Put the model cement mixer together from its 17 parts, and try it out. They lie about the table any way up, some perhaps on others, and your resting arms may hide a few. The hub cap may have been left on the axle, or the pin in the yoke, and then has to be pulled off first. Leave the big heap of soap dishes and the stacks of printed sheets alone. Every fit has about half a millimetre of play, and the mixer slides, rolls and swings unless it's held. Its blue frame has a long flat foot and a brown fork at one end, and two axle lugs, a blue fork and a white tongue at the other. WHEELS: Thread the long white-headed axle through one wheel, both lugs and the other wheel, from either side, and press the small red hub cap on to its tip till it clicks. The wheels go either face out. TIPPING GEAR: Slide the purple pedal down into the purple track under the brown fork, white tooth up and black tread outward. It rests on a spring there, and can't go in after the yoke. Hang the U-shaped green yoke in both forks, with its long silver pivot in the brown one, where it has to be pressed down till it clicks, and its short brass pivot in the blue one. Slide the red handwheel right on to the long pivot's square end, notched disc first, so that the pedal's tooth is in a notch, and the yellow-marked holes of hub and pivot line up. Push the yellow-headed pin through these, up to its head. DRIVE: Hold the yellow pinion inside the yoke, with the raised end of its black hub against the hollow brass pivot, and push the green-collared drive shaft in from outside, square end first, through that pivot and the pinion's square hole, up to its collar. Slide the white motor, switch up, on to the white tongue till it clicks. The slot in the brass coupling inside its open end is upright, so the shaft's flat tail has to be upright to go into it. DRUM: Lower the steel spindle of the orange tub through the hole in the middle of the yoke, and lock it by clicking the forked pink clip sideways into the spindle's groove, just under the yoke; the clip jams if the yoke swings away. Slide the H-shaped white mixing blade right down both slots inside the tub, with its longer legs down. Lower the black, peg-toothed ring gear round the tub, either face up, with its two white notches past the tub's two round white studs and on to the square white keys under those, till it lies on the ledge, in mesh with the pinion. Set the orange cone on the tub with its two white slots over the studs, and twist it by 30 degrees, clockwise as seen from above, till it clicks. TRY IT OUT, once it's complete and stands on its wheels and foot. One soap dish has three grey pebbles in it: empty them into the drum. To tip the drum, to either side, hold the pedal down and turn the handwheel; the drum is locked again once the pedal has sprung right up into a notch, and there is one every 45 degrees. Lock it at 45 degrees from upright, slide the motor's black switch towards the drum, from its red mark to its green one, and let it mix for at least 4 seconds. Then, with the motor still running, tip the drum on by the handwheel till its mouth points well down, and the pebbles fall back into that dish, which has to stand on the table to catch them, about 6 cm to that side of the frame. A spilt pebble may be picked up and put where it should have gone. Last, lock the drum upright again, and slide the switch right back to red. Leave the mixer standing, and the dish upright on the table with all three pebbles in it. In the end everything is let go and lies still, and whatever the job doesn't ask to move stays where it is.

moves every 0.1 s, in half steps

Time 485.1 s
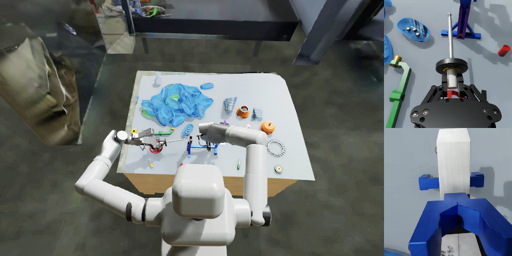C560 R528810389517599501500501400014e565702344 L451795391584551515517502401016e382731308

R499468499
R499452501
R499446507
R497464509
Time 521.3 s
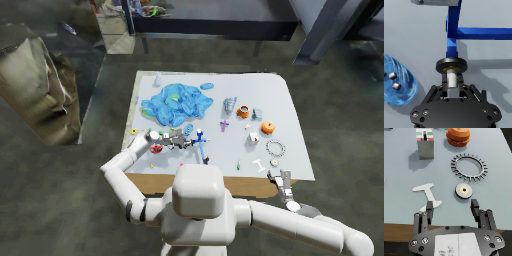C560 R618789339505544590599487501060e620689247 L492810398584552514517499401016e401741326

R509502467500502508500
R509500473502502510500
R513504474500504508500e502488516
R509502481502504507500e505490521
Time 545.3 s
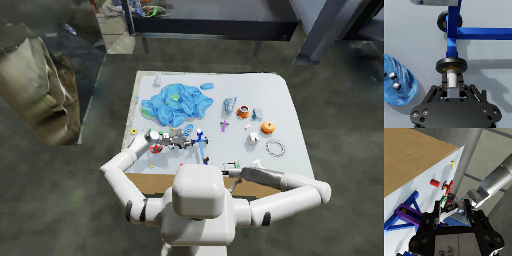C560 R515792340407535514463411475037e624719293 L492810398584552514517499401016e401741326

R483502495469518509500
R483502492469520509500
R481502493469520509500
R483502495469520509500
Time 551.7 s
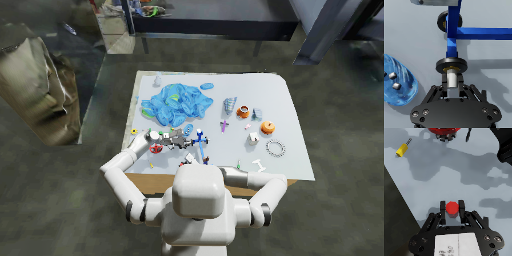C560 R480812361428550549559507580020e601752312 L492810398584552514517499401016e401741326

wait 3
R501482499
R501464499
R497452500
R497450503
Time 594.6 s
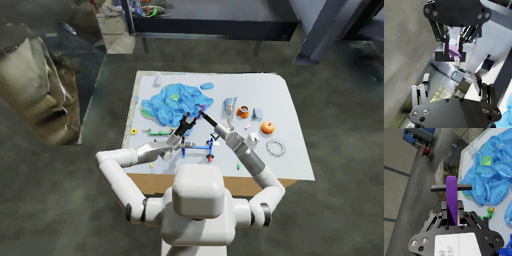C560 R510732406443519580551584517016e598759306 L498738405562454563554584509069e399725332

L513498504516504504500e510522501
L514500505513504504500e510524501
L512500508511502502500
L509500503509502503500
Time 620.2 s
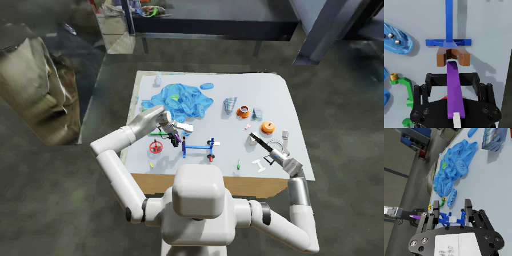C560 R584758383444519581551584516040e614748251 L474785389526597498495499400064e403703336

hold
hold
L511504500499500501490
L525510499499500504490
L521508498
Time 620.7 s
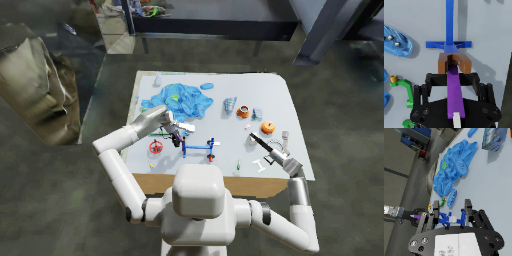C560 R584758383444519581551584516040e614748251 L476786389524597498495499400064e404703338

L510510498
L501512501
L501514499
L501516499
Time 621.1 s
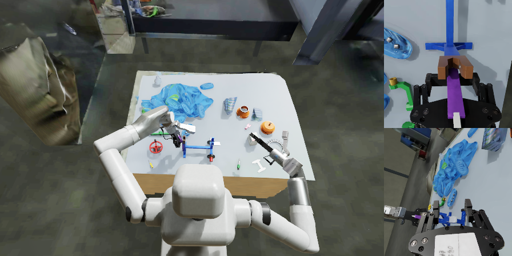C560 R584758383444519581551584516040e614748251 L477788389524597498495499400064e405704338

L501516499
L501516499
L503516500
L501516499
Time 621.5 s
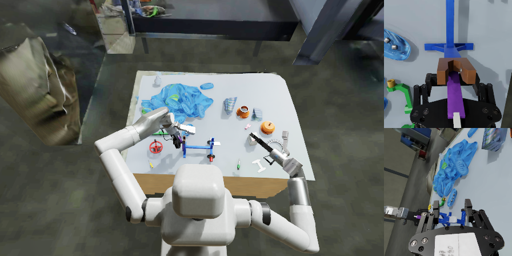C560 R584758383444519581551584516040e614748251 L477790389524597498495499400064e405705338

L501516499
L501516499
L501512499
L501510499
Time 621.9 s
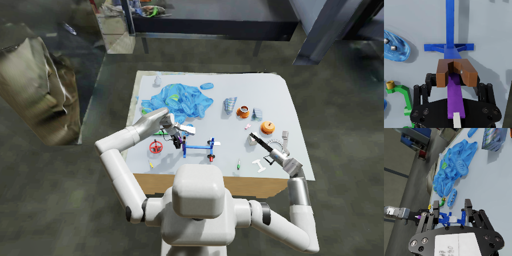C560 R584758383444519581551584516040e614748251 L477792389524597498495499400064e406705338

L501510499
L501510499
L499510499
L499510499
L499510499
L499510499
L499510499
L500510497
L500510497
L499510499
L499510499
L500492500
L500476500
L500466500
L501464501
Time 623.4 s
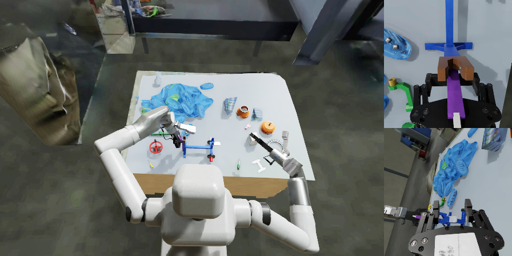C560 R584758383444519581551584516040e614748251 L477788389523597497495498400064e406704338

L501478501
L501492501
hold
hold
L496500499
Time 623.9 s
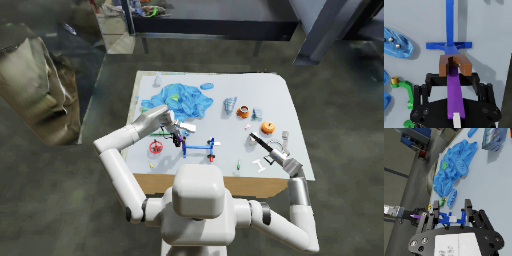C560 R584758383444519581551584516040e614748251 L477786389524597498495499400064e405702338

L489500498
L486498498
L484498499500498503490
L490500499
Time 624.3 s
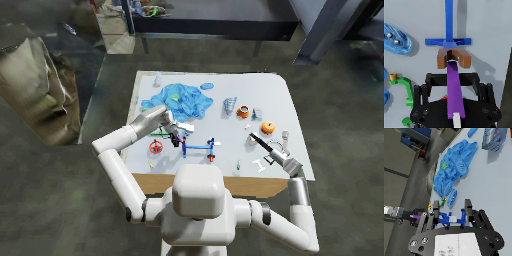C560 R584758383444519581551584516040e614748251 L474785389523597498496499400064e404702337

L496500499
hold
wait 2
L507506501
L518510501
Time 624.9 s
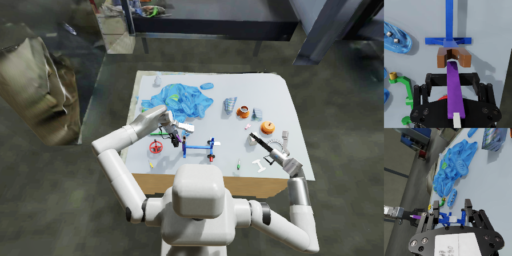C560 R584758383444519581551584516040e614748251 L475786389523597498496499400064e404702337

L517514500
L508514500
L503514500
L503514500
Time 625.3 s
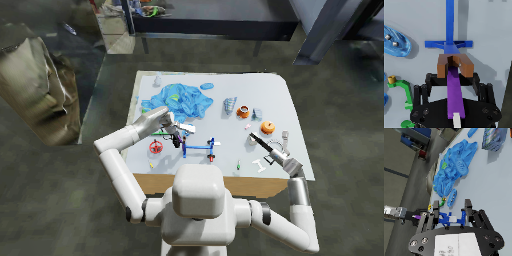C560 R584758383444519581551584516040e614748251 L476788389523597498496499400064e405704338

L503516500
L503516500
L503516500
L503516500
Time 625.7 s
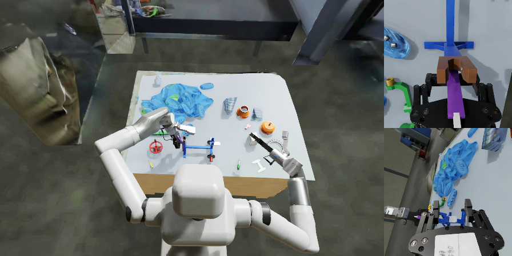C560 R584758383444519581551584516040e614748251 L476791389523597498496499400064e405705338

L501516499
L501518499
L500518497
L500516497
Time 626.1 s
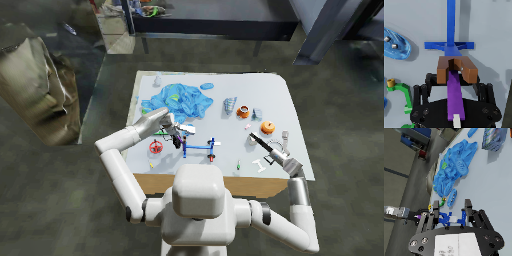C560 R584758383444519581551584516040e614748251 L476791389523597498496499400064e406705339

L500516497
L498516496
L498516496
L498516496
L498516496
L498516496
L498516496
L498516496
L498516496
L498516496
L498516496
L498506496
L497496497
L497494497500502508490
L499494499502504516490
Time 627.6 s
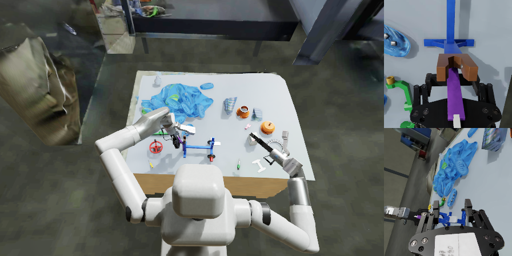C560 R584758383444519581551584516040e614748251 L475791389519598498496499400064e407704339

L506494500505506518490
L506492500503504520490
L504494498502504518490
L506494500502502518490
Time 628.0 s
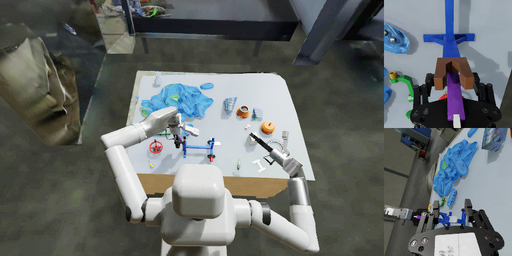C560 R584758383444519581551584516040e614748251 L476789389506600500494500400064e413700342

L504496501502500518490
L504494501502502518490
L503496500500502511490e531474508
Le517482502
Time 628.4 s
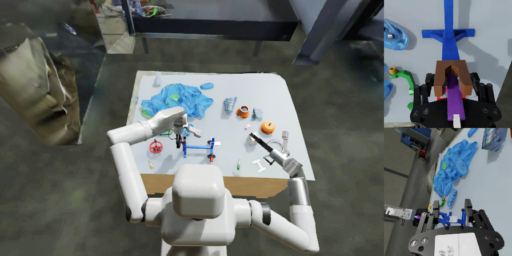C560 R584758383444519581551584516040e614748251 L476789389497600500493500400064e419697344

hold
hold
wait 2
L506498503
L509496505501498501490
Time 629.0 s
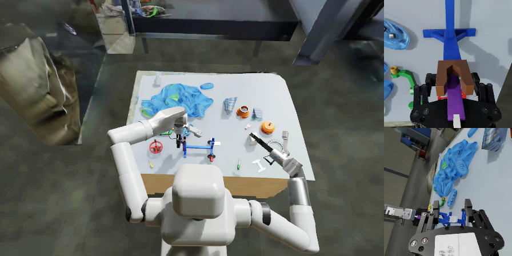C560 R584758383444519581551584516040e614748251 L477789389496600500493500400064e420696344

L507498501
L504498498
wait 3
L503502500
L501504499
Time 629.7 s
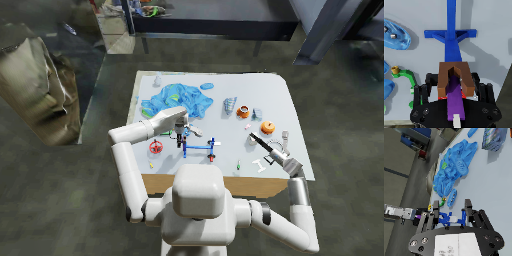C560 R584758383444519581551584516040e614748251 L477788389496600501494501400064e421696344

L501506499
L500508497
L500510497499500501490e516488501
L500510497e520484502
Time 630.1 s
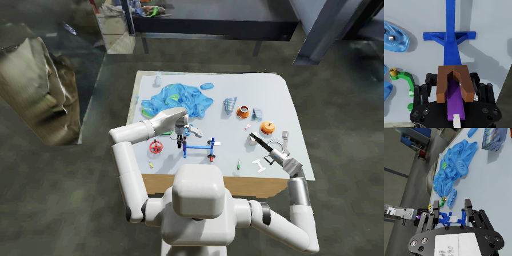C560 R584758383444519581551584516040e614748251 L478790389496600500494500400064e422695345

L496506502500500506490
L497506503
L497512500499500504490
L497516500
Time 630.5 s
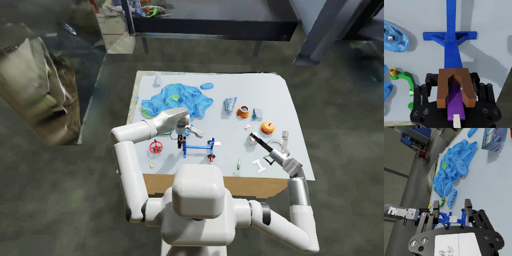C560 R584758383444519581551584516040e614748251 L478791389494600500494500400064e424694345

L497518500500500503490
L497518500
L497514500
L497508497e510494501
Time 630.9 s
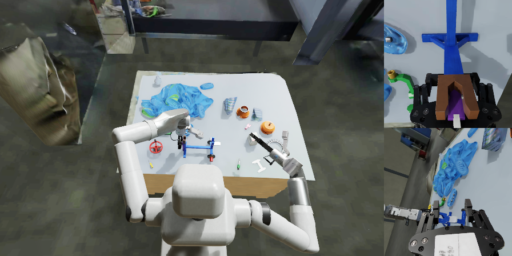C560 R584758383444519581551584516040e614748251 L478793389493600500494500400064e425695346

L497504500e508492500
hold
hold
hold
L499508499500500500508
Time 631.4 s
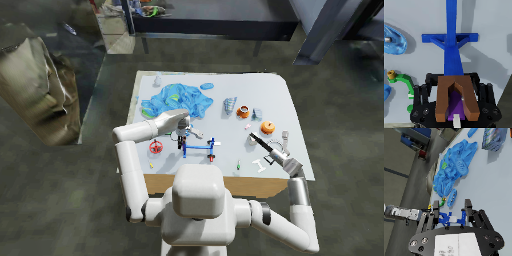C560 R584758383444519581551584516040e614748251 L478794389493600500494500400064e426694346

L499514499
L499520499498500496500
L499520499500500494500
L499524499
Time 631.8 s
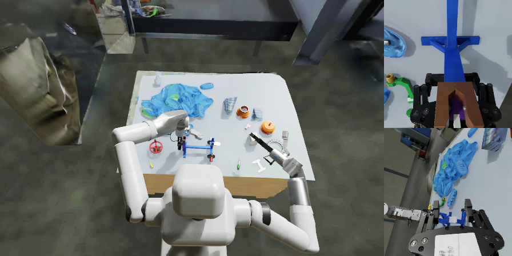C560 R584758383444519581551584516040e614748251 L478797389495600501494500400064e425696346

L499530499
L500524497
L500522497
L500522497499500499500
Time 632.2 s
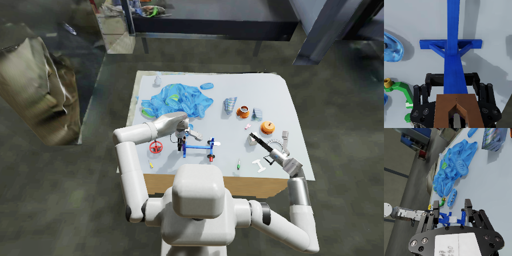C560 R584758383444519581551584516040e614748251 L477801389495600501494500400064e425699346

L500522497
L500514497
L499512499
L500516500
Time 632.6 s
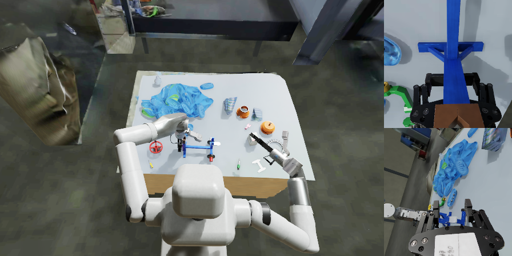C560 R584758383444519581551584516040e614748251 L477803389496600500494500400064e425701347

L501518499
L500518497
L500512497
L501506499
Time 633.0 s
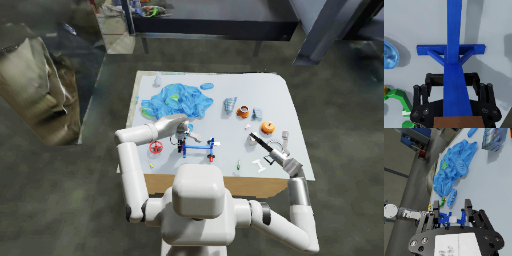C560 R584758383444519581551584516040e614748251 L477806389496600500494500400064e425702347

hold
hold
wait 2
L501502499499500499514
L501502499500500497507
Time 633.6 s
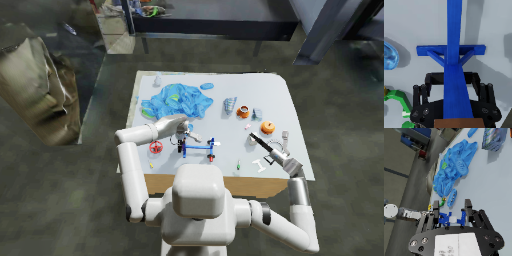C560 R584758383444519581551584516040e614748251 L478806389496600500494500400067e425702347

L499500499500500500505
hold
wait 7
L497476500
L494450500
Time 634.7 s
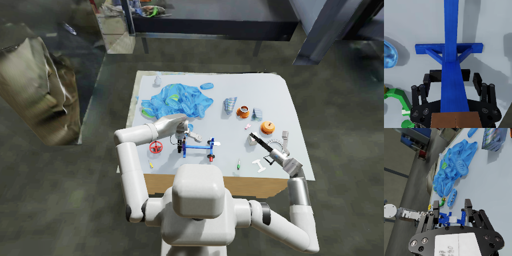C560 R584758383444519581551584516040e614748251 L477803389496600500494499400069e424701346

L484434517500498494500
L475434532497496489500
L460456548497492486495
L449478554497492483495
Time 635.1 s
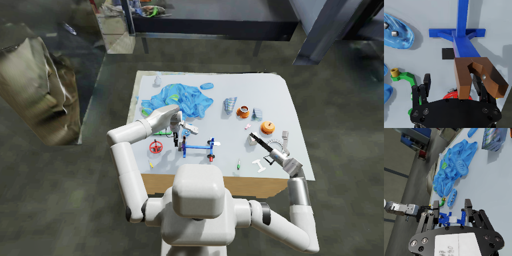C560 R584758383444519581551584516040e614748251 L472793395504600497496497400067e420696344

L445490553497492483495
L441500548498492487495
L439506544498492487495
L440510540498494487495
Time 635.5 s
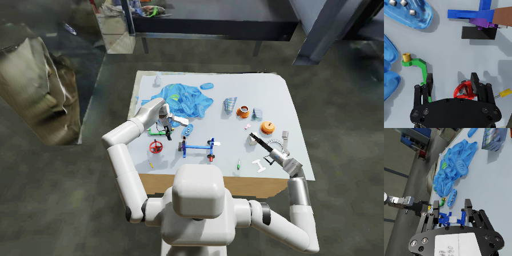C560 R584758383444519581551584516040e614748251 L461792404514599496499496400061e415699343

L436516539501494490495
L436520536503494491495
L434522532501494490495
L436526527503496491495
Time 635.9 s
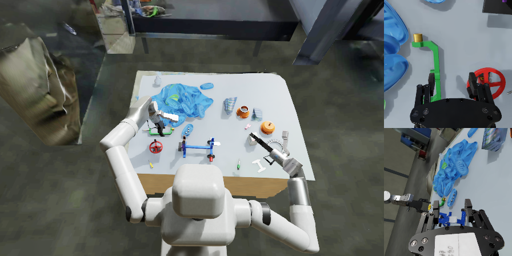C560 R584758383444519581551584516040e614748251 L449795411521598498502498400054e412704342

L440526523504498493495
L450524518503498494495
L459520517501498496495
L468518511503498497495
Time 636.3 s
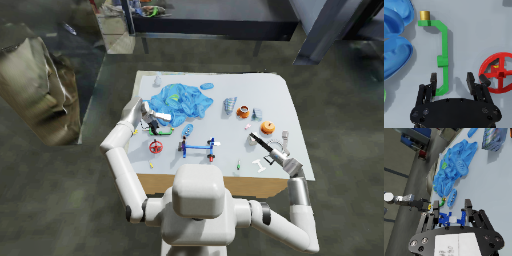C560 R584758383444519581551584516040e614748251 L439799415524597500502500400048e411708342

L476516508503498497495
L480512506501500499495e503504503
L483510506501500499495e506502503
L485510505501500501495
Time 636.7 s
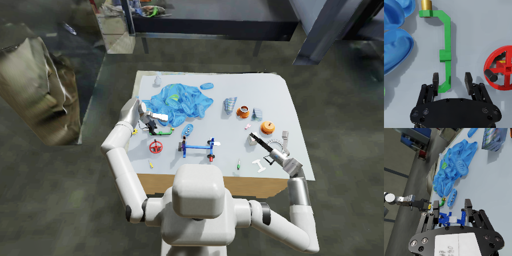C560 R584758383444519581551584516040e614748251 L436801416525597501502501400042e411709342

L486508506501498499495
L489510503501500499495
L489510503501500499495
L492506503501500499495
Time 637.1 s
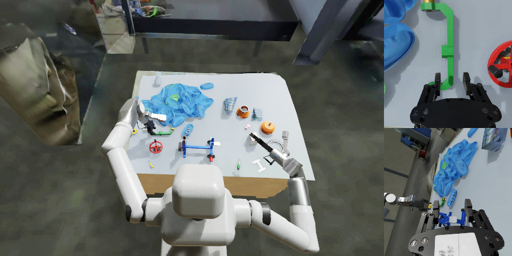C560 R584758383444519581551584516040e614748251 L433803417526597502503502400035e411710342

L494504500500500500495
L500502500500500500495
L500502500500500500495
hold
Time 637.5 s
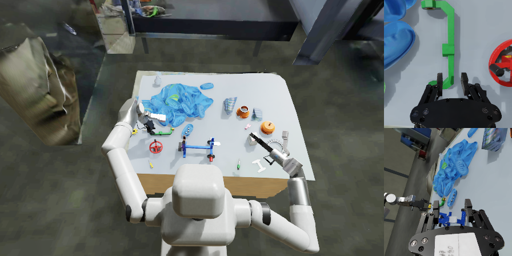C560 R584758383444519581551584516040e614748251 L433803417526597502503502400029e411711342

hold
hold
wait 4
L507522501
L511538500
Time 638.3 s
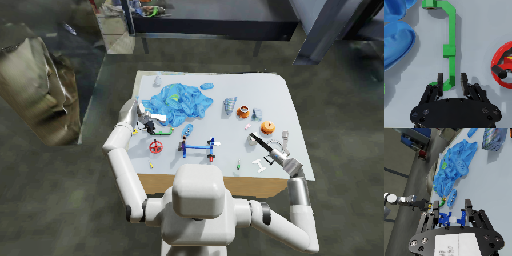C560 R584758383444519581551584516040e614748251 L434805418526597503503502400029e412712342

L511538497
L508530500
L507526501
L508524500
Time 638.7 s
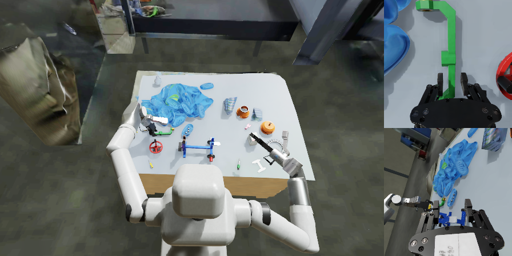C560 R584758383444519581551584516040e614748251 L435812417525597502502502400029e414716343

L507520501
L506516500
L506514500500500497500
L504512501
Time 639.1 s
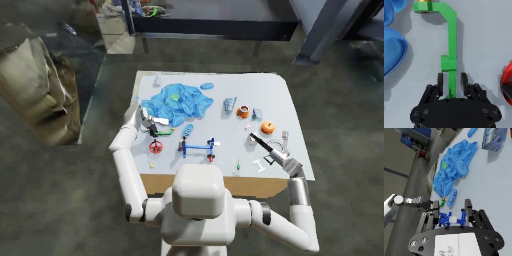C560 R584758383444519581551584516040e614748251 L436815418526596502502502400029e415718344

L503514500
L504510498500500500495
L504506498500500500495
L503502500500498500495
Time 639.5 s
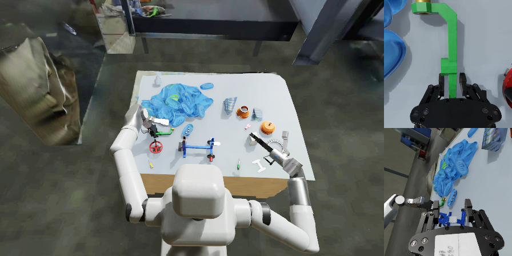C560 R584758383444519581551584516040e614748251 L437816418526596502502502400024e416719344

L500504500500498500495
L500502500499500499495
L501502499499500499495
L501502499500500500495
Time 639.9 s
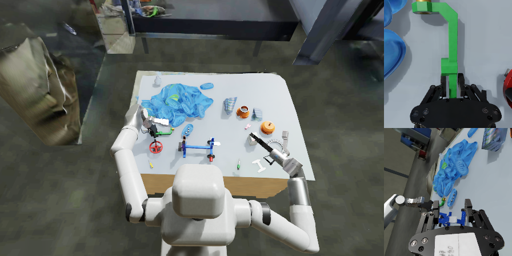C560 R584758383444519581551584516040e614748251 L437817418527596502503501400018e417720344

L501500499500500500495
L499500499500500500495
L497500500500500500495
L497500500500500500495
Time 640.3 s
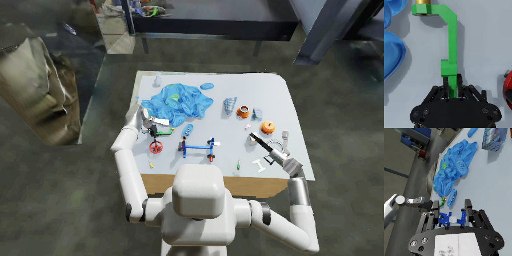C560 R584758383444519581551584516040e614748251 L437817418527596502502502400012e417720344

L497500500500498500495
L499500499499500501495
L499500499499500501495
L499500499500500500495
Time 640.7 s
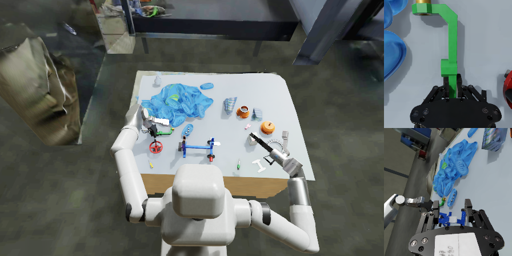C560 R584758383444519581551584516040e614748251 L437816418527596502502501400011e417720344

L499502499500500500508
hold
hold
hold
L499484499
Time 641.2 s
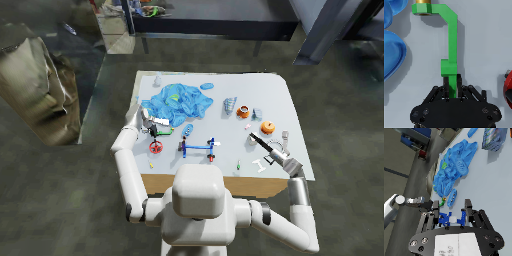C560 R584758383444519581551584516040e614748251 L437816418527596502502501400011e417719344

L499466499
L497452503
L496450504
L497468503
